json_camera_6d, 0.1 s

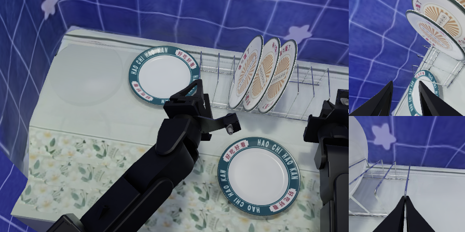R 335 -23 835, 16 -63 76, 99 10 -13, 2. L 54 -51 774, 33 -74 59, 37 67 64, 38. Camera 811, 0 -47 -88
{"right": {"position": [0.335, -0.023, 0.835], "rotation": [-0.003, -0.768, -0.640, 0.987, 0.101, -0.127], "gripper": 0.002}, "left": {"position": [0.054, -0.051, 0.774], "rotation": [0.869, -0.011, -0.495, 0.373, 0.672, 0.639], "gripper": 0.038}}

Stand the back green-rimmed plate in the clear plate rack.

{"right": {"position": [0.335, -0.020, 0.836], "rotation": [0.001, -0.774, -0.634, 0.987, 0.103, -0.124], "gripper": 0.000}, "left": {"position": [0.010, -0.039, 0.823], "rotation": [0.956, 0.042, -0.289, 0.169, 0.730, 0.663], "gripper": 0.038}}
